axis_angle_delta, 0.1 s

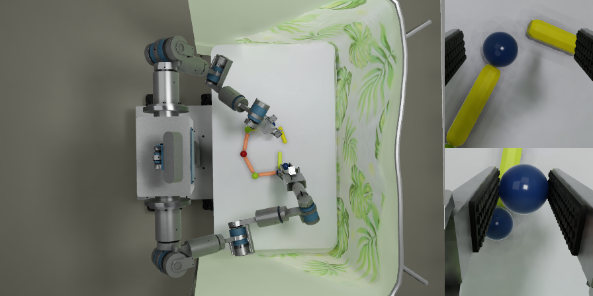R 504 -64 82, -4 34 -94, 99 14 1, 33. L 455 129 74, 39 3 -92, 60 -76 23, 74. Camera 163 26 1991, 2 0 -100, 100 -2 2

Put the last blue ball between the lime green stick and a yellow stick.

right position: 0.1 -0.2 0.0; rotation: 0.73 0.62 -0.30 0.2; gripper: 2.3
left position: 0.2 -0.1 0.0; rotation: -0.47 0.05 0.88 9.6; gripper: 7.5
